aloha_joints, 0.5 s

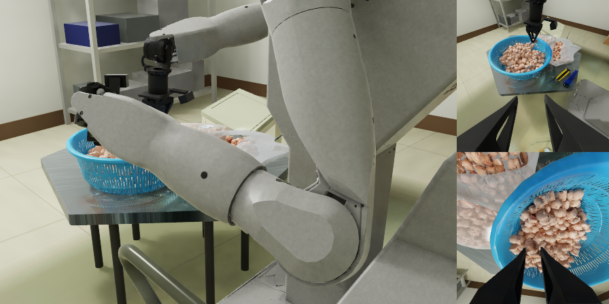R joints -69 -27 91 86 36 45 69, 584 12 154, 6 2 -100, -33 94 -1, 26. L joints -32 20 26 -130 0 30 68, 358 290 240, 55 -65 -53, -76 -65 0, 46. Camera -439 855 571, 62 -69 -36, -75 -66 -1
[-0.550, 0.354, 0.454, -2.269, 0.005, 0.528, 1.181, 0.51, -1.206, -0.475, 1.597, 1.508, 0.627, 0.780, 1.213, 0.29]

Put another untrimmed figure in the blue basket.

[-0.550, 0.354, 0.454, -2.269, 0.005, 0.528, 1.181, 0.53, -1.203, -0.177, 1.623, 1.115, 0.716, 0.841, 1.072, 0.22]
